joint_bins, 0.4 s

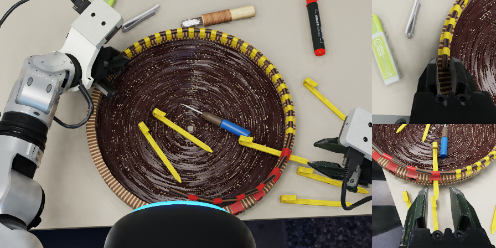R joints -4 -64 1 -6 33 14 64, 252 -181 84, 31 76 -57, 93 -38 0, 25. L joints -62 37 -38 44 -34 34 -37, 426 113 47, 55 -50 -67, -67 -74 1, 14. Camera -2 0 864, 36 1 -93, 1 -100 -1

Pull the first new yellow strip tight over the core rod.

130 131 127 137 127 118 133 79 128 128 128 128 128 128 128 0
